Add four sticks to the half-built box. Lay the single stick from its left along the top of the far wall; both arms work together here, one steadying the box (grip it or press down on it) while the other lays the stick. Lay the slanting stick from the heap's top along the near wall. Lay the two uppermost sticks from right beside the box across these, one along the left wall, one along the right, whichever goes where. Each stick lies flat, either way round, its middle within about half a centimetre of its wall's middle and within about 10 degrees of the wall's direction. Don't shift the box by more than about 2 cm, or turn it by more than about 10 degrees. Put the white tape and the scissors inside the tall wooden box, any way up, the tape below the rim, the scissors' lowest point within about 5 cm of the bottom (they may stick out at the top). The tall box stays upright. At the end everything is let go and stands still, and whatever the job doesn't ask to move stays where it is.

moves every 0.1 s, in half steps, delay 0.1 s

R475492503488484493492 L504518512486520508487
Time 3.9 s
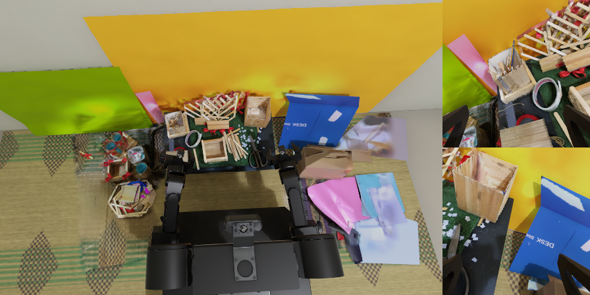C570 R566771351496538592594471516099e594776237 L451766347496534594595531493099e430776232

R448484507475468484492 L508540521470540517487
R437460517478460479487 L487542536471546527480
R441446522483462478492 L486542541471546524488
R438460513478462479488 L498554534466546524480
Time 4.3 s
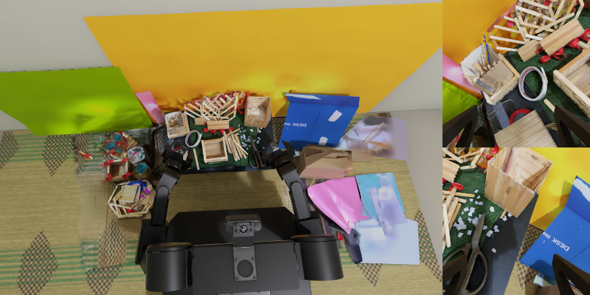C570 R555771351483556581586468540085e598774248 L454773350518551584585535460076e418770240

R437468510475460480492 L496556533465544523487
R443468516476462478488 L490554534465544523480
R448478519474464477492 L487552536466544524488
R444482517473464478488 L487556536465542523482
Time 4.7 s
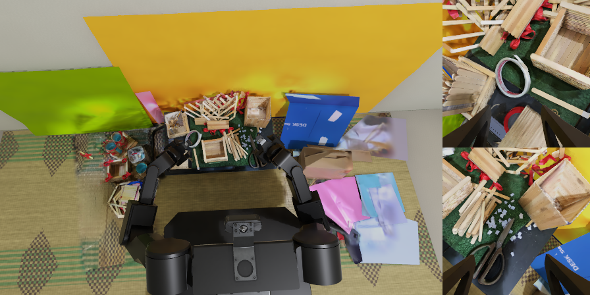C570 R541764351470573561566469569069e600767269 L457782355536572560558533426049e407758258

R444482517472464477492e511424621 L489560533465542523489
R442480518472464477488e540376636 L495568530465542523490
R454484521475464472492 L503576525463542522500
R469488523475466468488 L514568518473526513500
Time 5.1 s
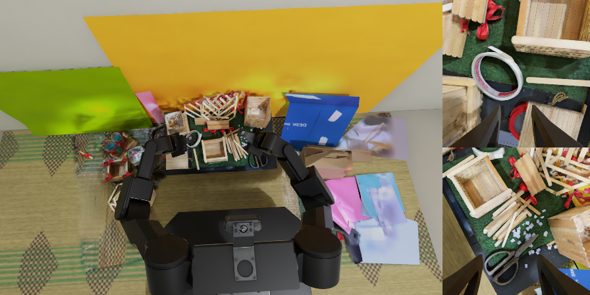C570 R526759351465587535539480590053e601751293 L456792360538588529523521405031e407746279

R456490517470466472492e489344616 L518554513484508507500
R481496519485480479500 L504530500493502503500
R511502524500500488500 L493520493493498503500
R511518502 L496510495
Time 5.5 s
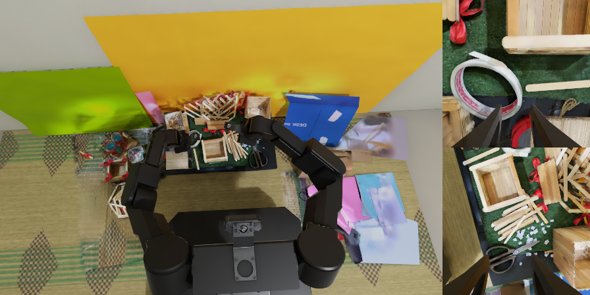C570 R519753354472594517519488597043e602726312 L459799363535592518515514402030e413742289

R508518498 L500506496
R508508503 L500506496
R507504504 L499504497
R508504503
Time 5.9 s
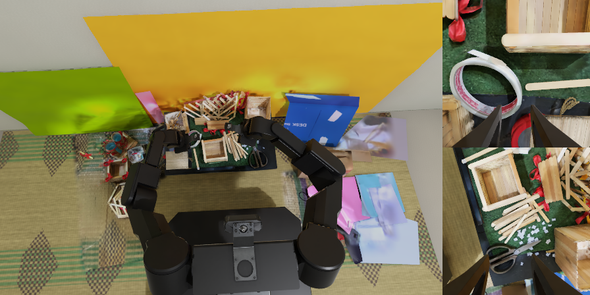C570 R519755353473595517519488597043e602727312 L459799363535592518515514402030e413742289

R508502503 L499504497
R505502503 L501504498
hold
hold
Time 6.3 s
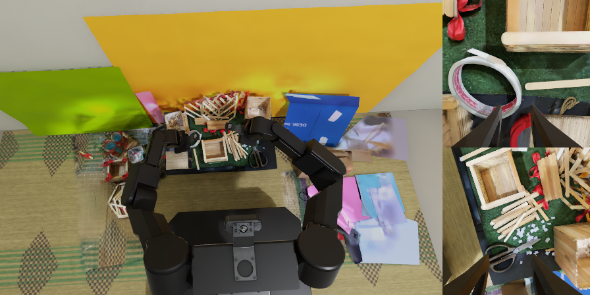C570 R520756354474595517520488597043e602727311 L459800362535592518515513402030e413742290

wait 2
L506510502498500499500
L511518502497498498500
L511522502496496500500
L508514503
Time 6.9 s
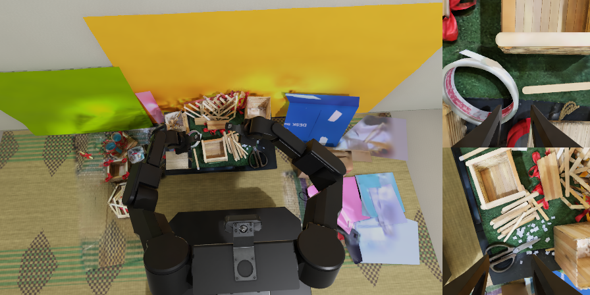C570 R520756354474595517520488597043e602727311 L460802362536592516516511402030e414742290

L504510500
L503512502500498500500
L506514502498496499500
L509516501
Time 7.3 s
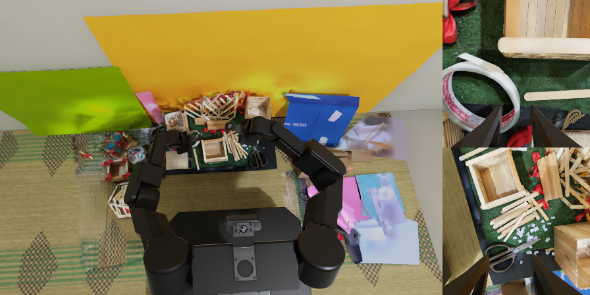C570 R520756354474595517520488597043e602727311 L461804363536592516518511402030e415743291

L508512503
L502508501
hold
hold
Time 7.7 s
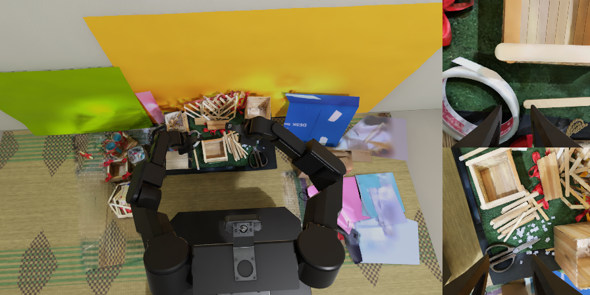C570 R520756354474595517520488597043e602727311 L462806363537592516518510402030e416744291

hold
L497500501500498500471
L499500502500498500471
L499498502500500500485
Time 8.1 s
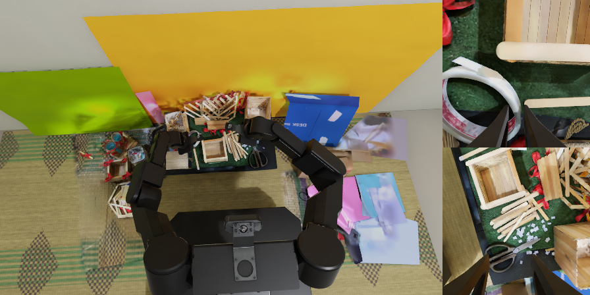C570 R520756354474595517520488597043e602727311 L462806363537592516519510402012e416744291

L499498502500500500493
L500500500498498499493
L500500500498498499493
hold
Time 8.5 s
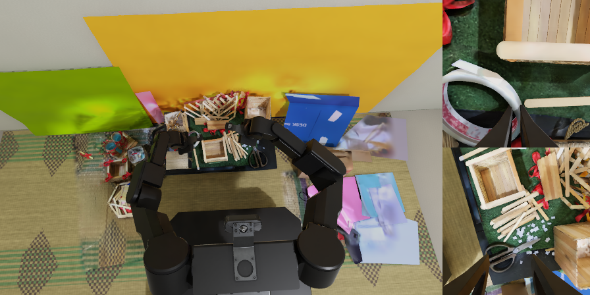C570 R520756354474595517520488597043e602727311 L462806363536592516519510402008e416744291

hold
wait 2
R488496500 L500474496
R476492501 L498446492502500501493
R468490501e485466524 L500412496519504500493
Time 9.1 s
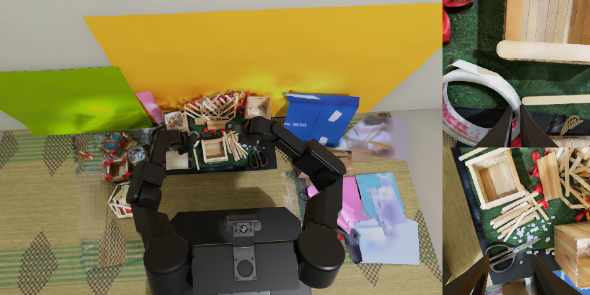C570 R520756354474595517521488597043e602726312 L462804362535592514520507402008e416744291

R456490498e479456529 L508392491532510501493
R464482501 L508414491551512506493
R462484500 L522442495563514509494
R457488494e475464525 L541464481561516505494
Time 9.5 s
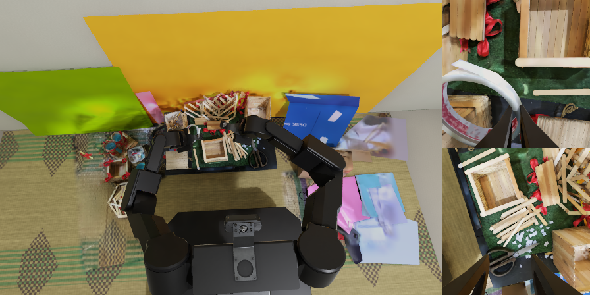C570 R515755355475595518521487597043e599720316 L463789364533588535516532407008e411747283

R458488495e476452527 L543468480561518508494
R467480503501498498500 L537466483560518510494
R462484500 L539468480560518510494
R457490494e468464520 L542476474556518509494
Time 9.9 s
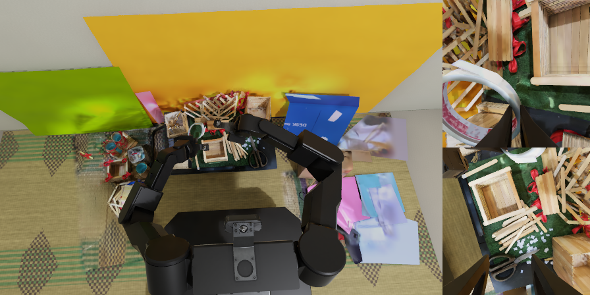C570 R509753355474595518521488597043e595714319 L469784365532566568507570429008e408752273

R458488495e472452522 L544482471553518510494
R467480503 L541482476556516509494
R461482502 L538484477554516508494
R457490494e465462518 L538492474551516509494
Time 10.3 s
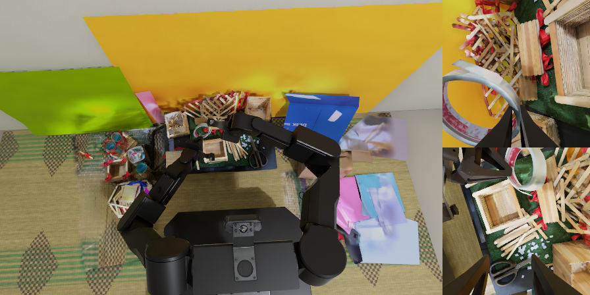C570 R502751355474595517521488597043e590708323 L476778364535533587496594466008e408756266

R458490495e468450517 L536496480551514509494
R467482503 L531504484550512510494
R462484500 L538506484549512509494
R473494495e476478508 L526514488523508505494
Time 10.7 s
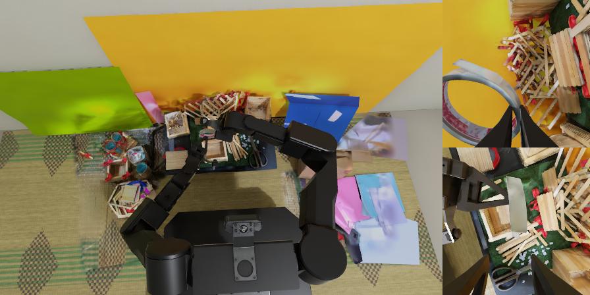C570 R496749356474595517521488597043e585702325 L482772362542497590488599510007e411759263

R485496493e487480506 L508522495
R498492499 L500506493
R497494498 L501498491
R497496498 L503498492
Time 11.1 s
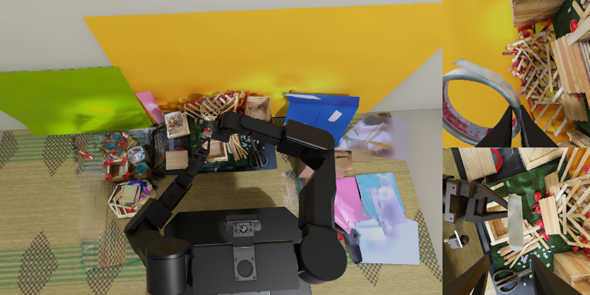C570 R494749355474595516521489597043e582700326 L484775362544493590486598515007e413761263

R497496498 L503498492
R497496498 L503498492
R497496498 L503500492
R497496498 L503500495
R498498499 L501496498
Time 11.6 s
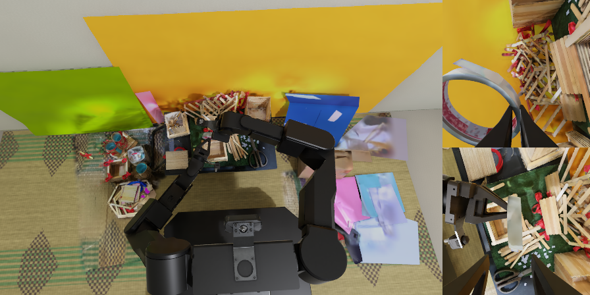C570 R494749355474595516521489597043e582700326 L485775361544493589486598514007e413761263

R497498498 L498496499
L498496499
hold
hold
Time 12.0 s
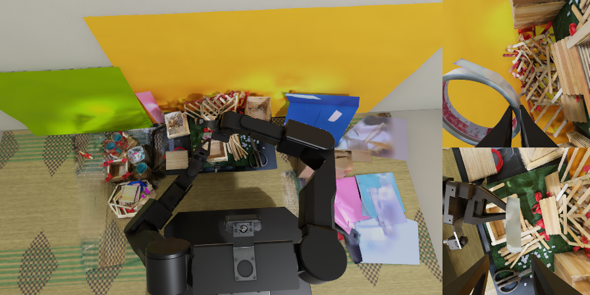C570 R494749355474595516521489597043e582700326 L485775361545493589486598515007e413761263

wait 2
R490516505497502498500
R485528509
R482536510496502495500
R496530507497500493500e480480506
R499528509497502493500e482474505
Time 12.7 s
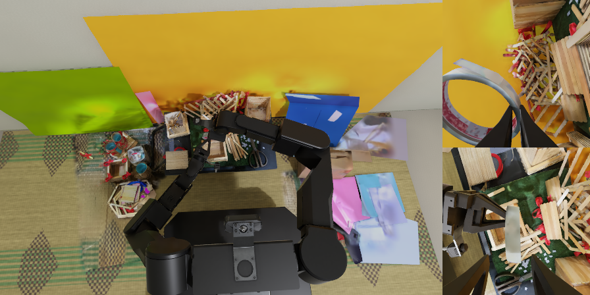C570 R489751356474596514521491597043e578699327 L485775361545493589486598515007e413761263

R504522512501502491500
R496514514
R497520505
R500524507498500496500e485490502
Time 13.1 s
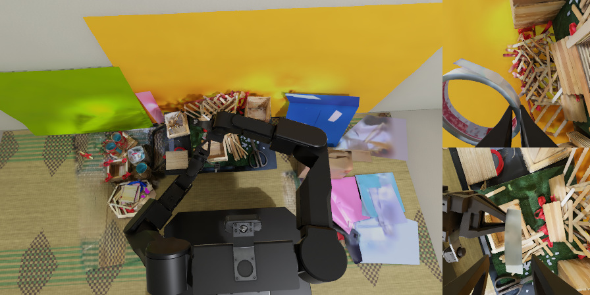C570 R488754357477596514521491597043e575697328 L485775361545493589486598515007e413761263

R500524507e482486503
R501522510500502493500
R500510507
R502510504
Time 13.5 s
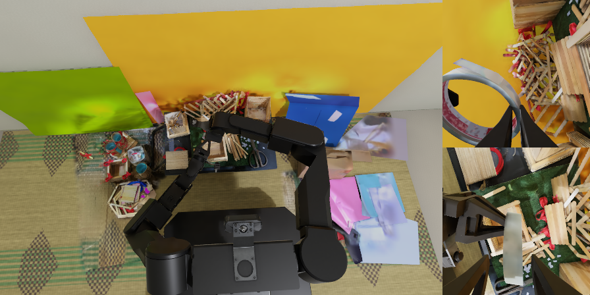C570 R487757357478597512521492598043e572696328 L485775361545493589486598515007e413761263

R505506503
R507508504
R507508504
R507508504
R506504502
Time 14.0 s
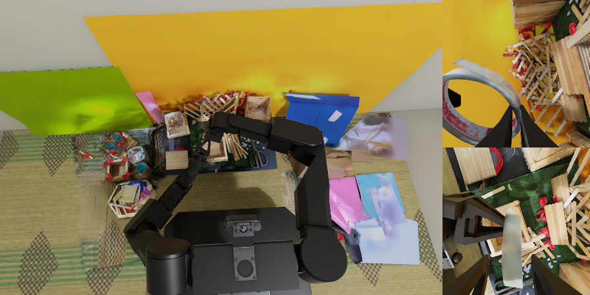C570 R487758358479597513521492597043e571696328 L485775361545493589486598515007e413761263

R504504500
hold
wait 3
R502500501500500500460
R500500500500500500460
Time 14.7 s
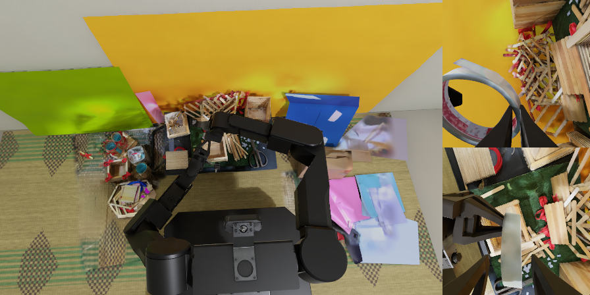C570 R488758358479597513521492597036e571696328 L485775361545493589486598515007e413761263

R500500500500500500472
R500500500500500500483
R500500500500500500483
R500500500500500500483
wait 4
L500500500501500498523
L500500500501500498523
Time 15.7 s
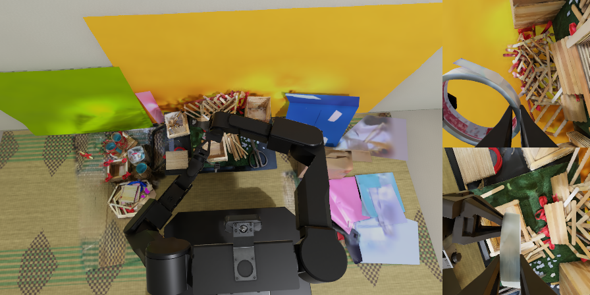C570 R488758358479597513521492597019e571696328 L485775361545493589486598515009e413761263

L502502501500498500518
L501506503
L502502501
hold
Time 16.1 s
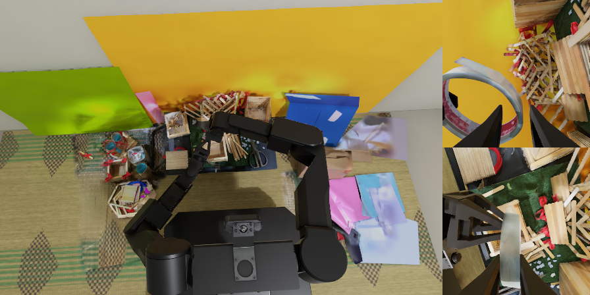C570 R488758358479597513521492597019e571696328 L484774361544492589487598515028e412761262

hold
L488502474
L474506448
L467512437483492497500
L462514448465480495500
R506478502 L480488468463476488500
